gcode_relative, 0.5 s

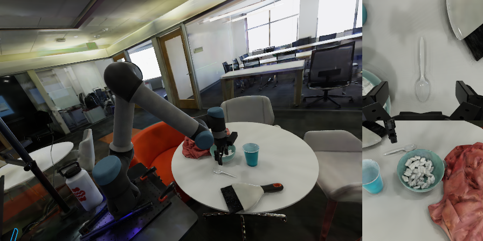R 510 -210 120, 0 0 -100, -97 -24 0, 85. Camera -10 -659 679, 53 76 -37, 74 -63 -24

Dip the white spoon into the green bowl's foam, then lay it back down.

G91 G1 X0.6 Y0.9 Z2.2 A0.0 B0.0 C0.0 S85.0
